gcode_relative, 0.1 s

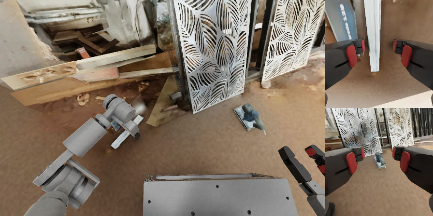R 278 -434 318, 93 2 -38, 2 -100 0, 106. L 431 401 28, -7 4 -100, -67 -74 2, 106. Camera 261 199 941, 35 -2 -94, -2 -100 2

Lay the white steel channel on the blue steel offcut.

T2 G91 G1 X-1.8 Y0.0 Z-1.0
